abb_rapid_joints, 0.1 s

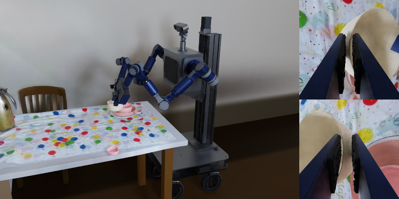R joints -51 111 74 -91 10 96 40, 580 34 140, 45 48 -75, -6 -82 -57, 11. L joints -135 -100 109 -97 -31 112 -40, 592 143 150, 25 -51 -82, -10 -86 50, 6. Torso joints 385. Base. Camera 978 1882 825, -31 -88 -34, -94 34 0
T_ROB_R: MoveAbsJ [-51.5,110.8,73.9,-91.5,10.0,95.6,40.1], vmax, fine, tool0;
T_ROB_R: g_MoveTo 10.7;
T_ROB_L: MoveAbsJ [-135.3,-100.0,108.7,-97.0,-31.3,111.6,-39.8], vmax, fine, tool0;
T_ROB_L: g_MoveTo 6.3;
Set_torso [385.0];
Set_base [0.0,0.0,0.0];

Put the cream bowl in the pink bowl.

T_ROB_R: MoveAbsJ [-53.6,107.6,75.0,-101.9,14.0,103.9,39.0], vmax, fine, tool0;
T_ROB_R: g_MoveTo 0.0;
T_ROB_L: MoveAbsJ [-132.6,-104.6,113.8,-105.0,-27.0,116.0,-48.1], vmax, fine, tool0;
T_ROB_L: g_MoveTo 0.0;
